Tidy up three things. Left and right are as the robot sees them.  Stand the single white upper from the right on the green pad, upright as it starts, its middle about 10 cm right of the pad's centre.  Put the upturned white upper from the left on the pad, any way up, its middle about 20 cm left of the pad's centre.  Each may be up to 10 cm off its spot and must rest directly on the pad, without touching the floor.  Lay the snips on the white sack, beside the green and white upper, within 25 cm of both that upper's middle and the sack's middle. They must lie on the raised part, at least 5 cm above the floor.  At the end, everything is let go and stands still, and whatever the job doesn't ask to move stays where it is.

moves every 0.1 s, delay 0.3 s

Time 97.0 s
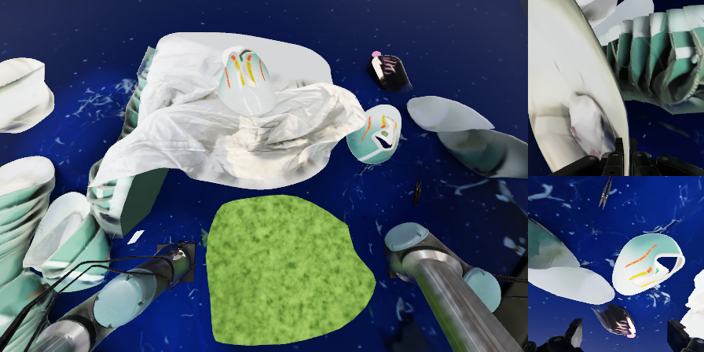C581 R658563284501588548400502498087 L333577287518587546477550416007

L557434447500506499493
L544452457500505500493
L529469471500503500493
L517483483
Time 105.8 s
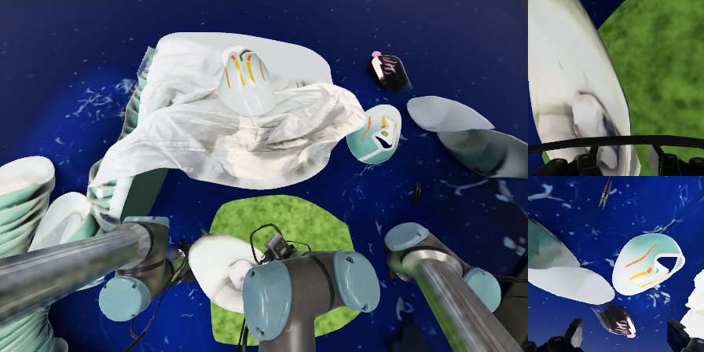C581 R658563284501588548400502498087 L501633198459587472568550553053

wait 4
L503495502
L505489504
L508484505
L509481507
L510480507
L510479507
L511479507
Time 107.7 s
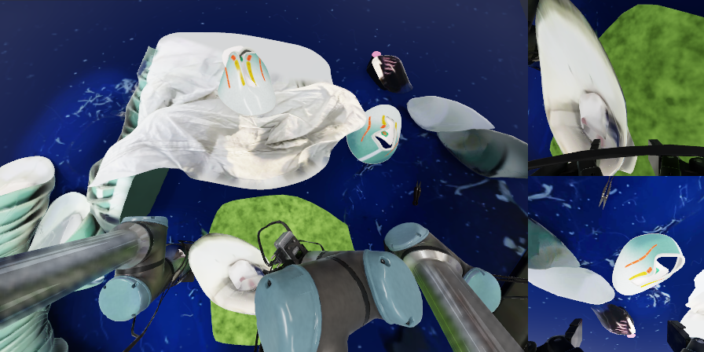C581 R658563284501588548400502498087 L506622201458587472568550553054

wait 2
L499492500501502497500
L496471500505508489500
L490443501510515479500
L483417503515522469500
L476401505518525462500
L472399508518524461500
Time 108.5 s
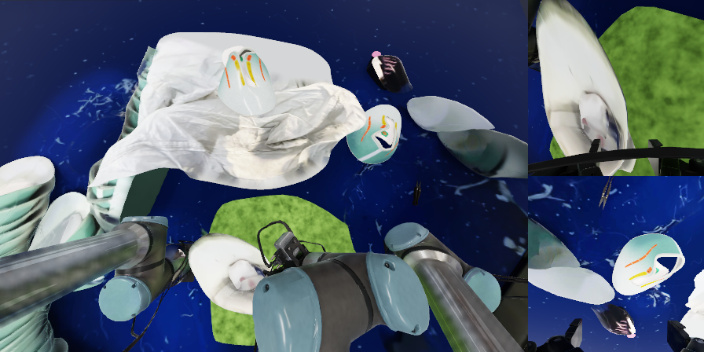C581 R658563284501588548400502498087 L506619202461588474571547552054

L474416508515519467500
L481442506510513477500
L487466504506508486500
L493483502503504493500
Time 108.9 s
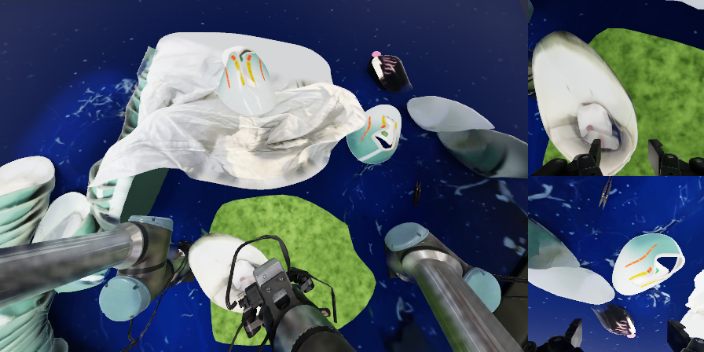C581 R658563284501588548400502498087 L501598203484598492589518541054

L496492501502502496500
L498497500
hold
hold
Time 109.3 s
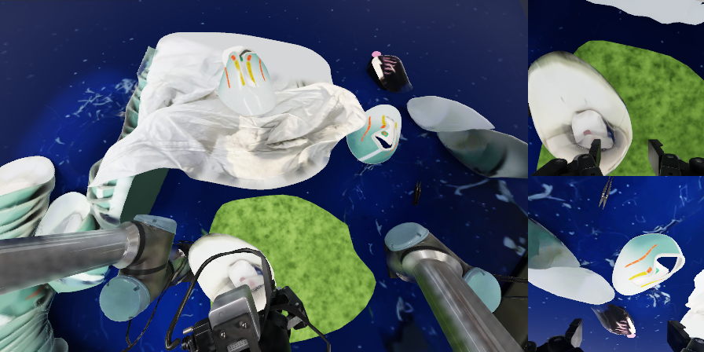C581 R658563284501588548400502498087 L498587204499600500594501534054

hold
hold
hold
hold
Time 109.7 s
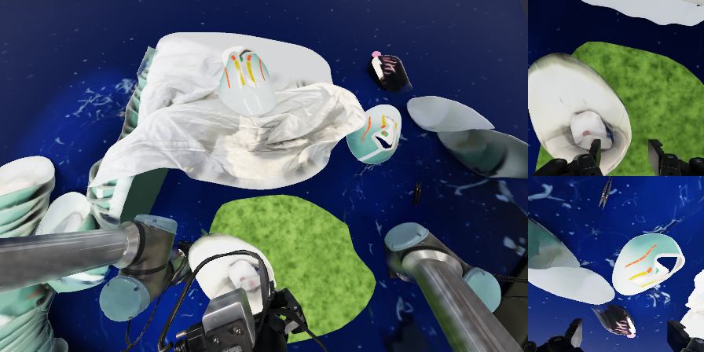C581 R658563284501588548400502498087 L497586204500600500594499534054

R499502501499498500500
R497509505497493498500
R494520511493484496500
R489534518489474493500
R483548525486463491500
R475561531483452489500
R466574534480443488500
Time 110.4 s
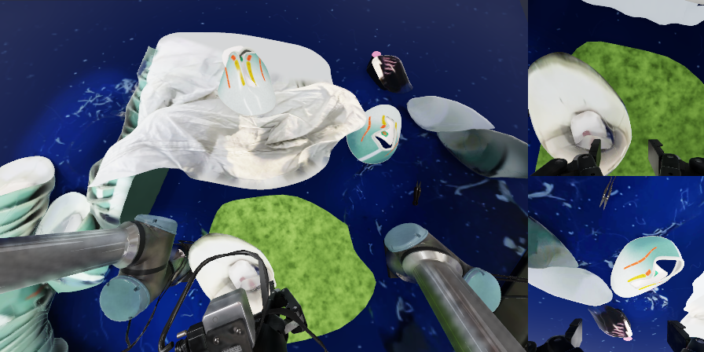C581 R657565285499589546400503492087 L497586204500600500594500534054

R456585534478436487500
R447593532477431487500
R439598527477428487500
R435599521478427488500
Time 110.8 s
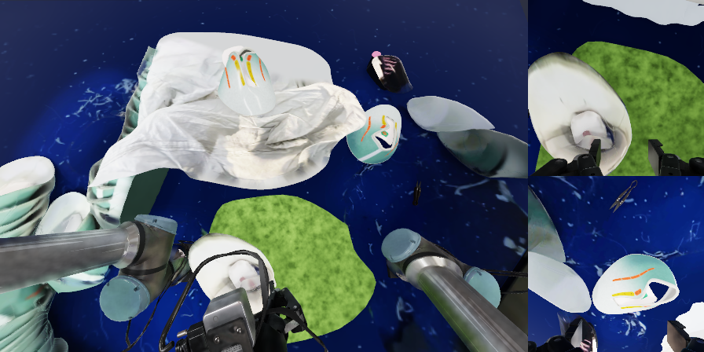C581 R652578291492594532410508456087 L497586204500600500594500534054

R433597515478428490500
R435591508480433491500
R441581502482440493500
R451567499485451494500
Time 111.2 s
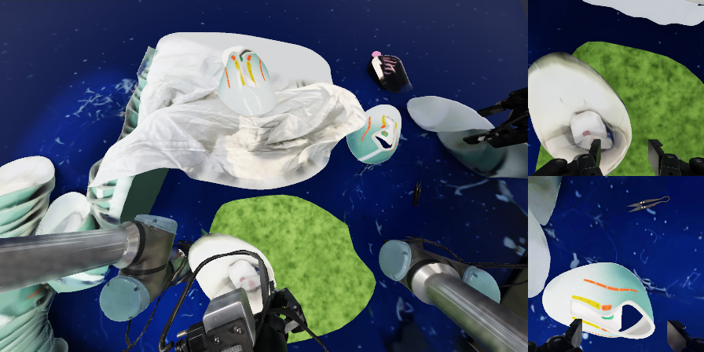C581 R637604299492600505458501409087 L497586204500600500594500534054

R463550497489464496500
R476532497492476497500
R486519498496486499500
R493510499498493499500
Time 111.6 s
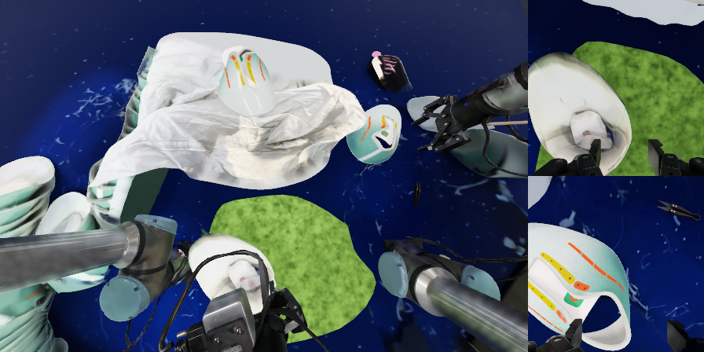C581 R624621300499599489499489401087 L497586204500600500594500534054

R497505500499497500500
R499502500
hold
hold
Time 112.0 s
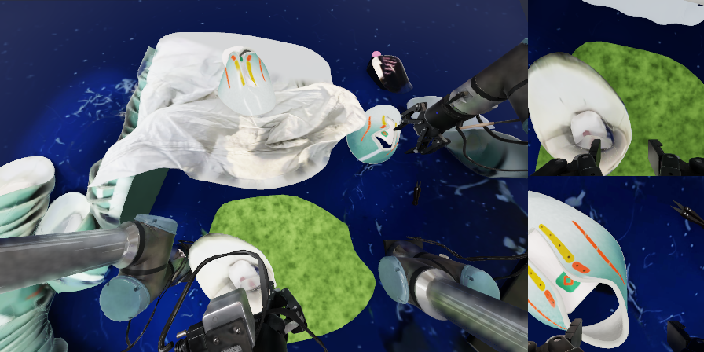C581 R620627299502599485514485402087 L497586204500600500594500534054

hold
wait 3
R498505500500501500464
R496511500500502500464
R494516500500504500464
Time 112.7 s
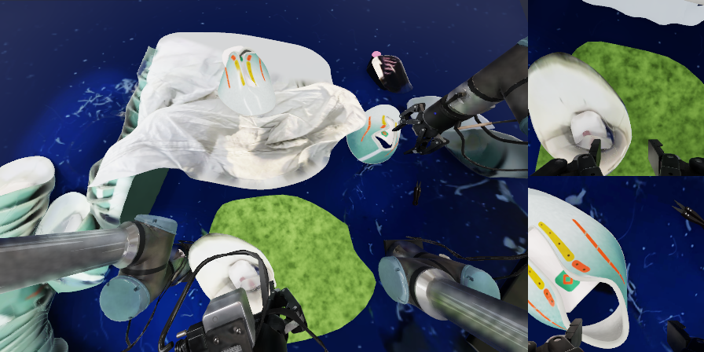C581 R620628299502599484515484402087 L497586204500600500594500534054

R492521499500505500490
R492522498500505500479
R493523497500504500495
R495524497
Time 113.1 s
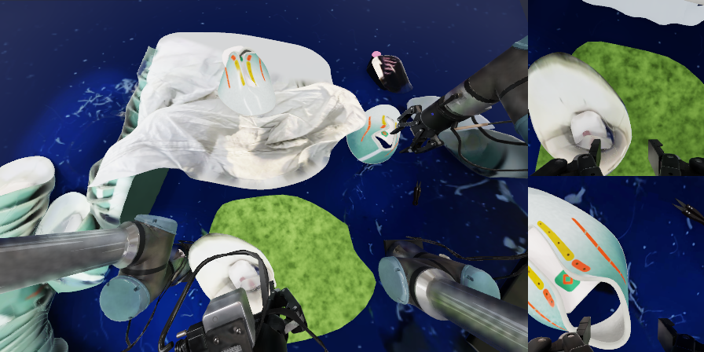C581 R619629299502599484514484402064 L497586204500600500594500534054

R497524496
R499524496
R500523496
R500522496
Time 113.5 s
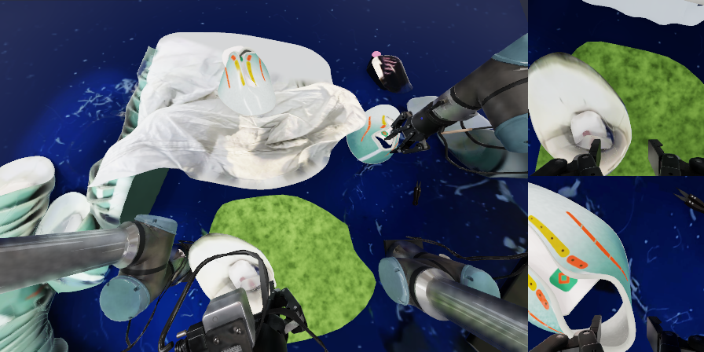C581 R617635299502599484510484402051 L497586204500600500594500534054

R500520496
R500518497
R500516497
R500514497
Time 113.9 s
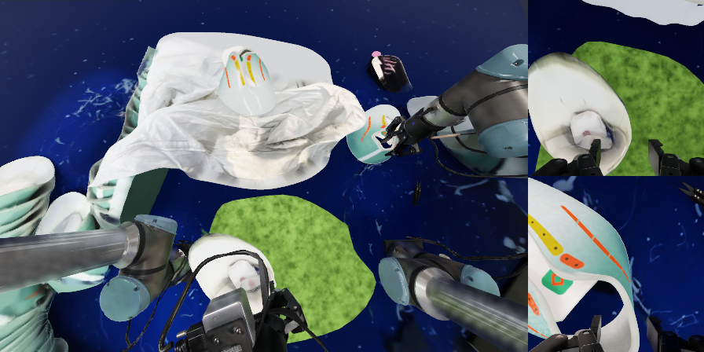C581 R617640298501599484510484402052 L497586204500600500594500534054

R500511498500500500460
R500507498500500500460
R500505499500500500460
R500503499
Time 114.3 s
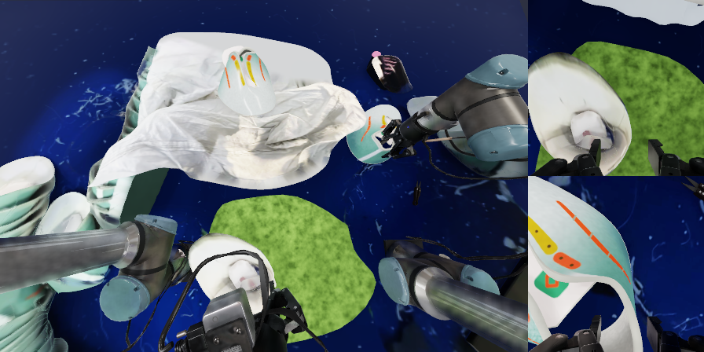C581 R617644297501599484510484402052 L497586204500600500594500534054

R500502499500500500463
R500501499500500500479
R500501499500500500488
R500501500500500500488
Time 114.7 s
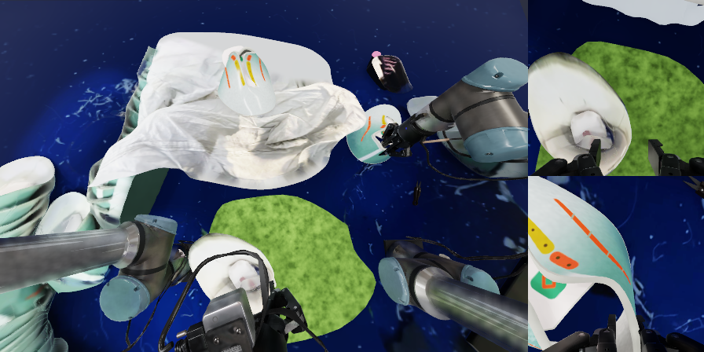C581 R617645297501599484510484402016 L497586204500600500594500534054

R500500500500500500493
R500500500500500500493
R500500500500500500493
hold
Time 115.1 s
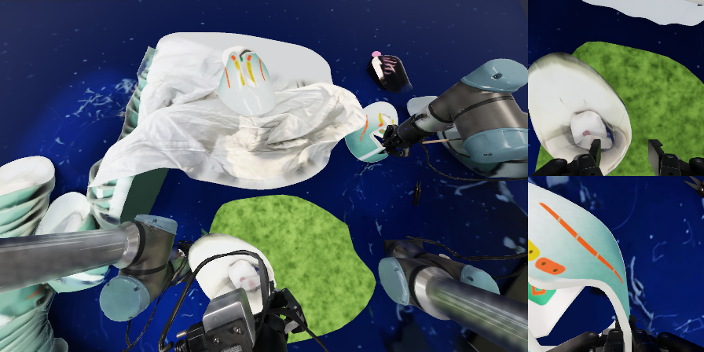C581 R617645297501599484510484402006 L497586204500600500594500534054

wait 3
R500494500
R500488500
R500482500
R500477501
R500479501
R500484501
R500490501
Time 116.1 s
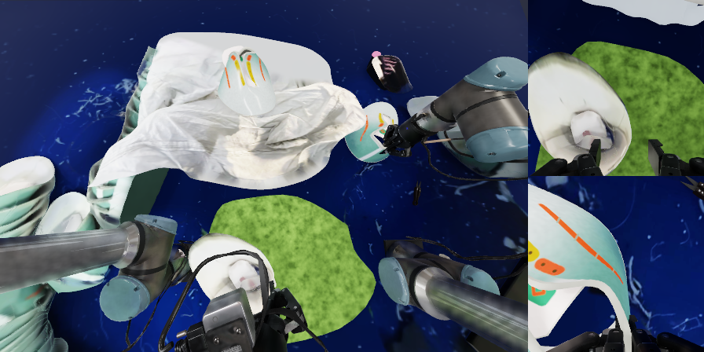C581 R617643297501599484510484402006 L497586204500600500594500534054

R500494502
R500496502
R500497502
hold
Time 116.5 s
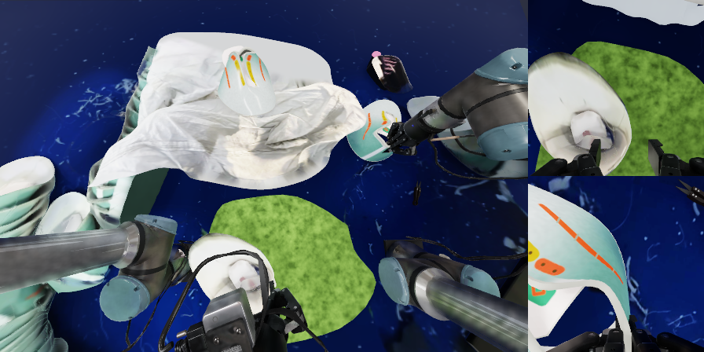C581 R617640297501599484510484402006 L497586204500600500594500534054

hold
hold
hold
hold
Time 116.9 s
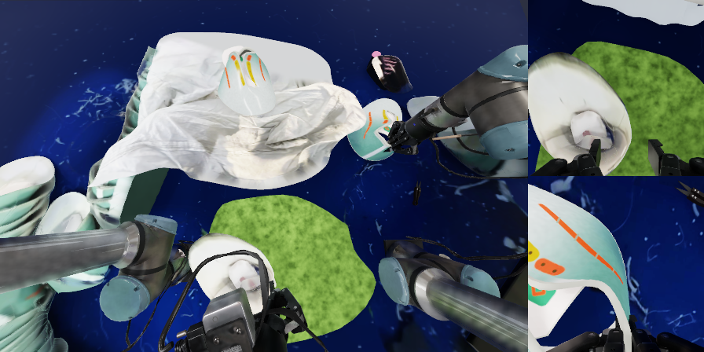C581 R617639297501599484510484402006 L497586204500600500594500534054

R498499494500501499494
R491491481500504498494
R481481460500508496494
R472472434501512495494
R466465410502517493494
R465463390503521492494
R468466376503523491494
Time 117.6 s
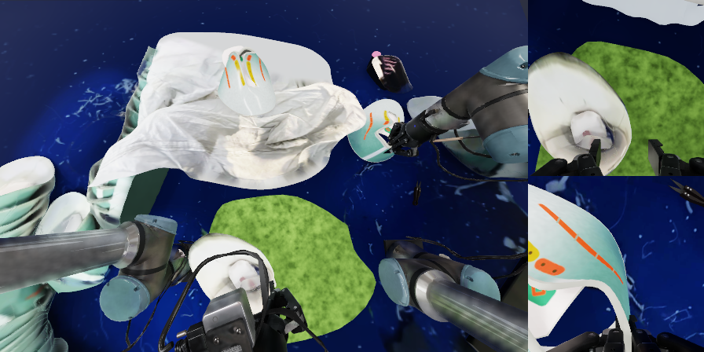C581 R615636293502599484507484401006 L497586204500600500594500534054

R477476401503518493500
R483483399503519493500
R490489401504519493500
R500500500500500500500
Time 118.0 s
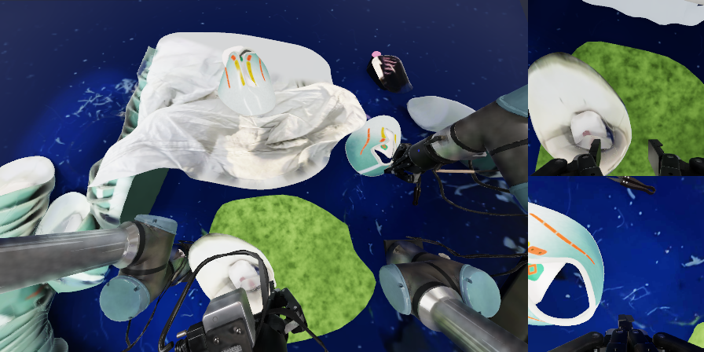C581 R606627270506599486490487401000 L497586204500600500594500534054

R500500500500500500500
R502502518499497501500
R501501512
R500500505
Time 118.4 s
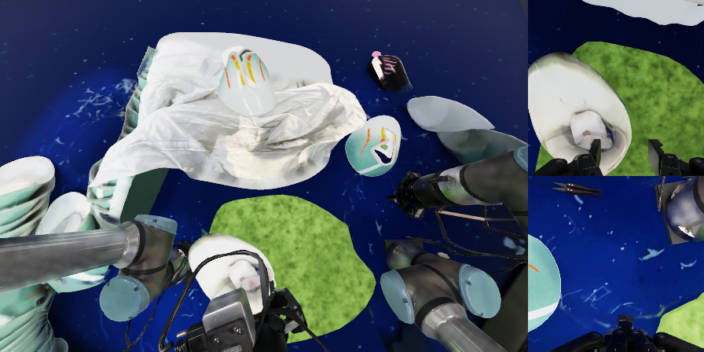C581 R603624251509599487478490403000 L497586204500600500594500534054

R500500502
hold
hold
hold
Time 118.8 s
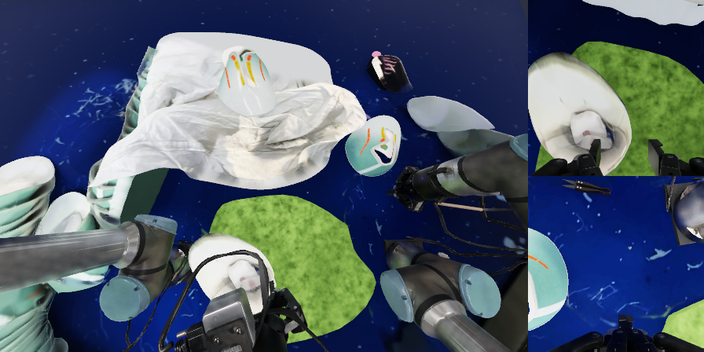C581 R604624255509599487480489403000 L497586204500600500594500534054

R500501503500502500500
R500501509501507501500
R499502518502516502500
R499503529503527503500
R500503539503537504500
R501504549504545504500
R504505556503551505500
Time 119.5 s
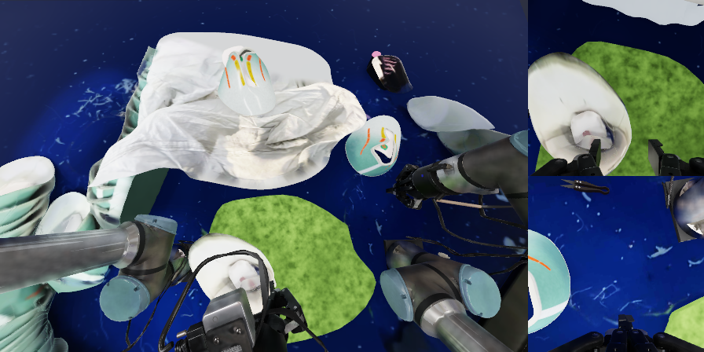C581 R604624257507599487474489404000 L497586204500600500594500534054

R506506560503555505500
R509506562502556506500
R511506560502554506500
R512506555501549506500
